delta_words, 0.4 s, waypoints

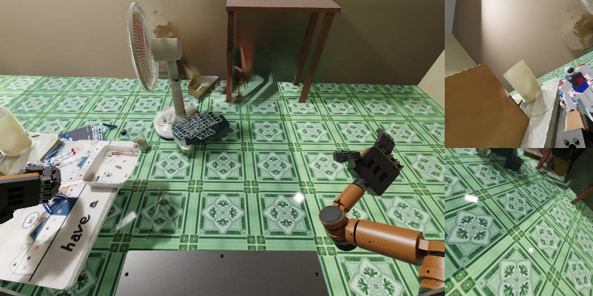R 518 638 567, -15 68 72, -99 -5 -16, 150, tips -94 -46 167, -184 -207 115, -161 -231 111, -37 -90 43, -19 -109 35. L -720 667 468, -62 25 74, 75 -7 65, 76, tips -94 69 153, -121 148 155, -97 167 151, -38 91 41, -19 109 34. Base. Camera 786, 0 73 69, 100 0 0

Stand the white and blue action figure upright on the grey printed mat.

R right 0t500500500i500500500m500500500r500500500l500500500 L right 10 up 50 near 13 tipaway 0 close 1t500500500m500500500r500500500 B500500500
